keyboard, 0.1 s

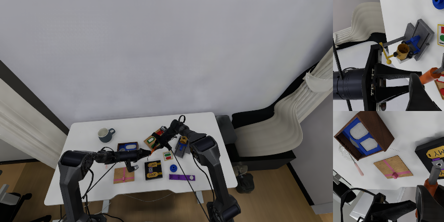R -89 889 407, -61 77 -21, 74 45 -50, 12. L -130 876 362, 87 42 27, -46 88 9, 32. Camera 1058, -2 79 62, 100 2 0

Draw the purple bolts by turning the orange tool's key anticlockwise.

R> x12 L> d3 f2 w1
